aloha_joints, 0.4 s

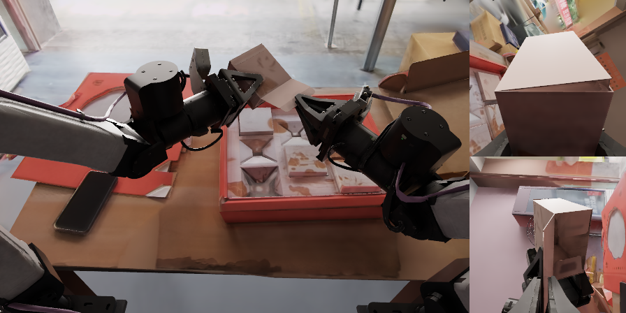R joints 32 65 14 61 -12 90, 275 -102 259, 72 68 16, 13 9 -99, 5. L joints -43 88 40 47 7 -61, 325 -18 254, 65 -76 -1, -36 -32 87, 43. Camera -152 -14 579, 69 4 -73, 3 -100 -3
[-0.744, 1.541, 0.705, 0.824, 0.120, -1.060, 0.47, 0.552, 1.135, 0.236, 1.060, -0.205, 1.579, 0.06]

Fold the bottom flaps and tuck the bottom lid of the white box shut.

[-0.741, 1.542, 0.700, 0.824, 0.122, -1.052, 0.42, 0.552, 1.132, 0.236, 1.053, -0.209, 1.583, 0.04]
